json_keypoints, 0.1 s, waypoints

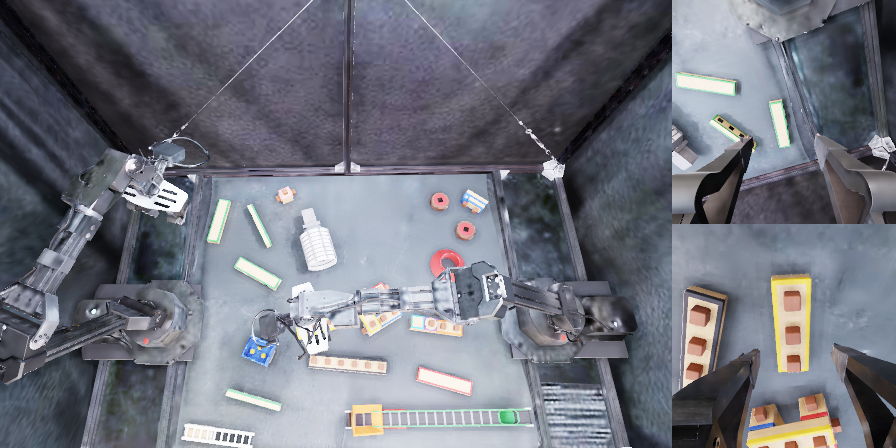R -15 87 51, 0 0 -100, 96 28 0, 55. L 189 402 235, 0 0 -100, 34 94 0, 56. Camera -188 18 1056, 40 2 -92, 0 -100 -2
{"right": {"points": [-15.2, 86.7, 171.3, -50.8, 76.1, 51.2, 20.9, 96.9, 51.3]}, "left": {"points": [188.6, 401.4, 355.5, 201.9, 437.5, 235.6, 176.2, 365.9, 235.3]}}

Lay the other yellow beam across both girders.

{"right": {"points": [-16.2, 82.8, 146.7, -52.3, 72.9, 26.5, 20.6, 94.0, 26.8]}, "left": {"points": [187.6, 400.7, 355.8, 201.1, 437.1, 236.1, 175.4, 365.2, 235.6]}}
